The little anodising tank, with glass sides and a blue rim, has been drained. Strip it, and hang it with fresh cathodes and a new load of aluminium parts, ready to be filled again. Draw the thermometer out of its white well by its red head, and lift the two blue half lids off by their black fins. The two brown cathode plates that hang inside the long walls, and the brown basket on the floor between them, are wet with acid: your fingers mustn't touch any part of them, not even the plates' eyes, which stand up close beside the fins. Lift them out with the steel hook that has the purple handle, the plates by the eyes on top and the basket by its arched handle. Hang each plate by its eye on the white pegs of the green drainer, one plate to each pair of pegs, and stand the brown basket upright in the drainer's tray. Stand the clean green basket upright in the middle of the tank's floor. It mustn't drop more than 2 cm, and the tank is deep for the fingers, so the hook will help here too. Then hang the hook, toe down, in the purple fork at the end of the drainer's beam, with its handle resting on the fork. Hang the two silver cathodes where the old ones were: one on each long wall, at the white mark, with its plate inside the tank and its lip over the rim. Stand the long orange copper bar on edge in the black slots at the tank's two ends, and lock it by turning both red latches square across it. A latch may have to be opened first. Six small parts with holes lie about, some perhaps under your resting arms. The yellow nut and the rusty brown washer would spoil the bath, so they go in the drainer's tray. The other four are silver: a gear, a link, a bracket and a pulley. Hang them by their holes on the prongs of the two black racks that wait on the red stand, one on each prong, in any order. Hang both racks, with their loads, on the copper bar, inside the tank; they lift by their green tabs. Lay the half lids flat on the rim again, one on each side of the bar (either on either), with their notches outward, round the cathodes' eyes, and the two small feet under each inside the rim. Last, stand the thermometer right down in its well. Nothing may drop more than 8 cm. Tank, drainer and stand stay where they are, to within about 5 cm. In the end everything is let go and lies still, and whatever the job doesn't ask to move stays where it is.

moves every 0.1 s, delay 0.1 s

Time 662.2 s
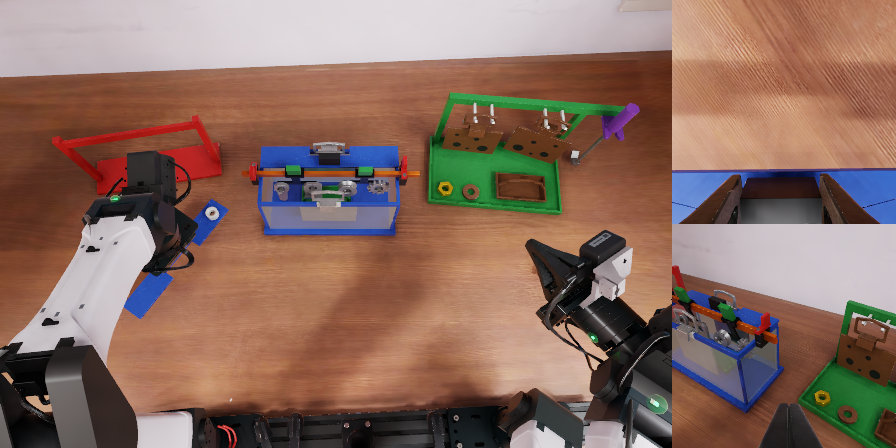C569 R565636301447521582584500554000 L427675311472595514553503585035

L501416510509500501490
L504418512508502501490
L508424513507504501490
L524434515508510500490
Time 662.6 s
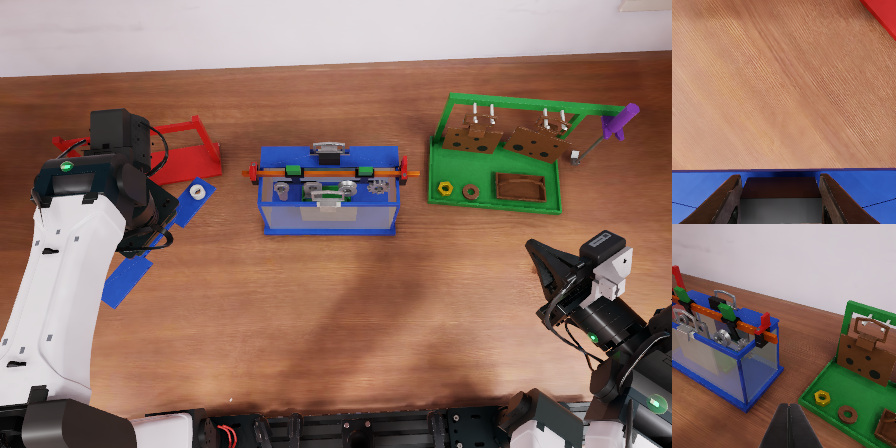C569 R565636301447521582584500554000 L428652312472595516554502584035

L538445517508516500490
L546469516506519500490
L545487514505519500490
L539498510503516500490
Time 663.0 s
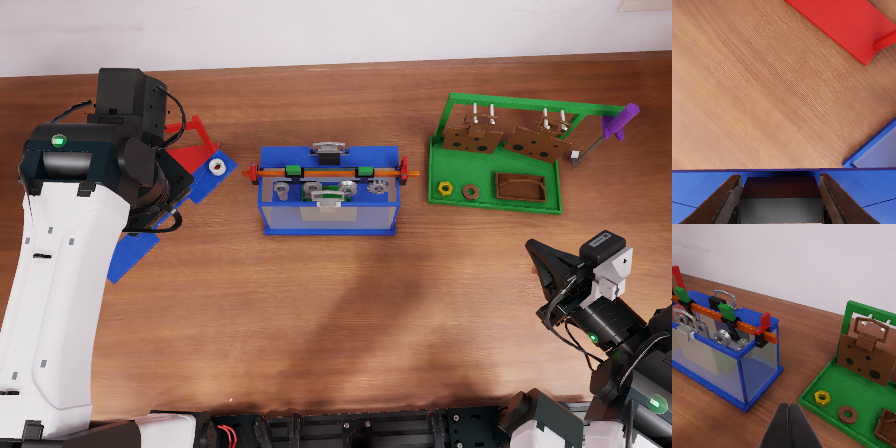C569 R565636301447521582584500554000 L441641317476593526569498573035

L539498511504516500490
L541499510503517500490
L539500509503517500490
L535497509503515500490
